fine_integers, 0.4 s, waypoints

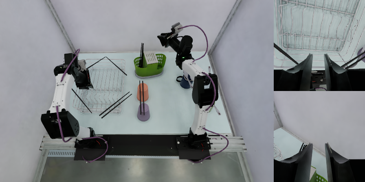R 588 -119 321, 75 63 19, 64 -77 2, 23. L 287 315 200, 41 -11 -90, 17 -97 19, 22. Camera -188 7 960, 50 3 -86, 1 -100 -2
58821,-11916,32068,-16113,-6068,-19775,2332,28724,31462,20034,29109,3034,6137,2180

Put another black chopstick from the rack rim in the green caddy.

58821,-11916,32058,-16104,-6070,-19784,2362,23428,38273,17590,29002,11372,3550,2314
